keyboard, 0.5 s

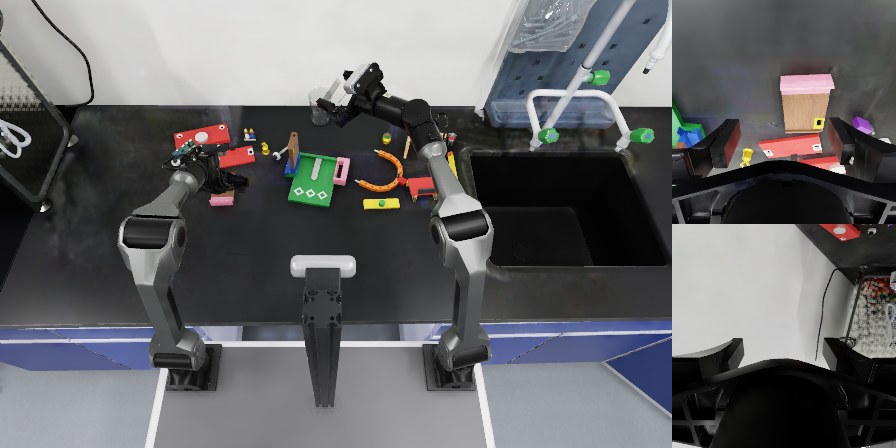R 12 673 746, -76 21 62, -59 18 -79, 81. L -293 948 660, 3 92 40, -100 2 1, 86. Camera 1038, 2 87 50, 100 -2 0

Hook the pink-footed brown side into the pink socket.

L> a13 f9 w20 q1 j1
